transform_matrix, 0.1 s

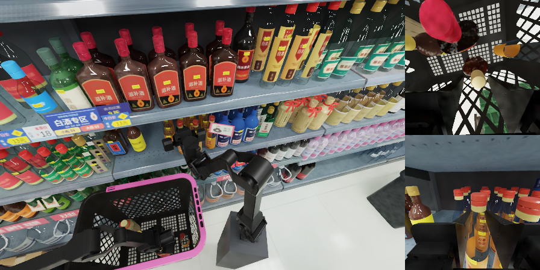R 426 -203 186, 99 16 0, 16 -99 0, 22. L 73 3 -324, 5 -1 -100, -21 -98 0, 46. Camera -104 -198 736, 64 -13 -75, -20 -98 0
right matrix: 0.004 0.161 0.987 0.426 0.002 -0.987 0.160 -0.203 1.000 0.002 -0.004 0.186; gripper: 0.022
left matrix: 0.976 -0.210 0.050 0.073 -0.210 -0.978 -0.007 0.003 0.051 -0.003 -0.999 -0.324; gripper: 0.046

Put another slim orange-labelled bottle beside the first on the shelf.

right matrix: 0.002 0.159 0.987 0.427 -0.004 -0.987 0.159 -0.202 1.000 -0.005 -0.001 0.180; gripper: 0.000
left matrix: 0.978 -0.206 0.046 0.072 -0.205 -0.979 -0.006 0.003 0.046 -0.003 -0.999 -0.326
